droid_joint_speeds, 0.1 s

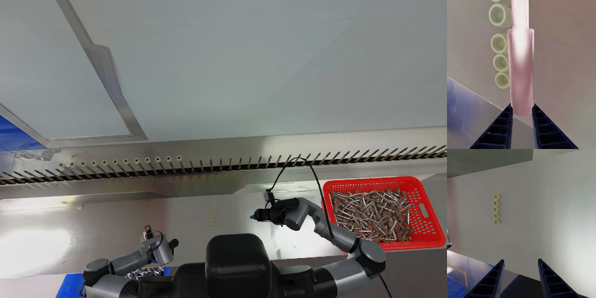R joints -23 -75 32 -128 -79 55 -41, 291 -160 223, 21 48 -85, 1 -87 -49, 41. L joints -20 63 -66 -114 29 82 2, 152 372 30, -1 39 -92, 34 -87 -37, 24. Camera 66 11 1425, 45 -3 -89, -6 -100 0

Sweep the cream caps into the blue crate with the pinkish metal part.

[0.00, 0.00, 0.00, 0.00, 0.00, 0.00, 0.00, 0.59, 0.18, 0.30, 0.11, 0.15, 0.17, -0.35, -0.03, 1.00]
